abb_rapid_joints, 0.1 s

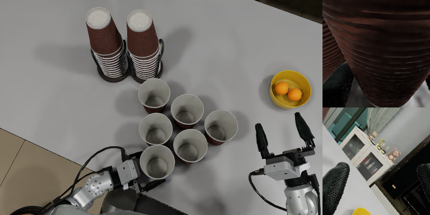R joints -4 -52 -3 -7 20 -16 24, 352 -167 280, 77 61 19, 34 -64 69, 77. L joints 24 31 -26 -5 -11 -18 -23, 205 54 41, 66 -73 -17, -75 -66 -2, 71. Camera 67 -16 961, 31 13 -94, 38 -92 0
T_ROB_R: MoveAbsJ [-3.9,-51.8,-2.6,-6.8,19.6,-15.6,24.4], vmax, fine, tool0;
T_ROB_R: g_MoveTo 77.5;
T_ROB_L: MoveAbsJ [24.2,31.3,-25.5,-4.8,-10.6,-17.6,-22.7], vmax, fine, tool0;
T_ROB_L: g_MoveTo 70.7;

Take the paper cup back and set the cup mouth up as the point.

T_ROB_R: MoveAbsJ [-3.5,-51.8,-2.7,-7.1,19.6,-15.7,24.3], vmax, fine, tool0;
T_ROB_R: g_MoveTo 77.9;
T_ROB_L: MoveAbsJ [25.8,31.2,-26.7,-5.5,-10.3,-17.0,-22.6], vmax, fine, tool0;
T_ROB_L: g_MoveTo 68.4;
